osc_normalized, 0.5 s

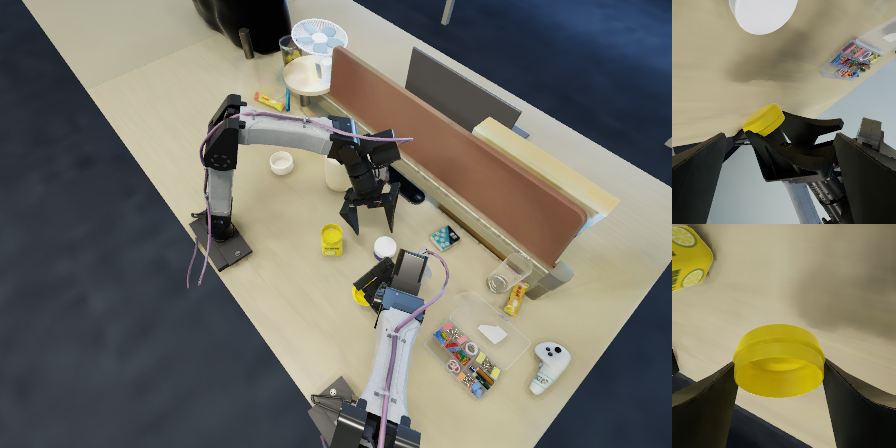R 196 -104 94, 23 49 -84, 10 -87 -48, 63. L 299 -1 161, 3 -52 -85, 61 -67 43, 87. Camera -23 -273 877, 30 41 -86, 79 -61 -1

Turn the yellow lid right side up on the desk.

[-0.045, 0.223, 0.274, 0.441, -0.260, 0.256, 0.49, -0.174, 0.058, 0.114, -0.584, -0.039, 0.011, -0.99]
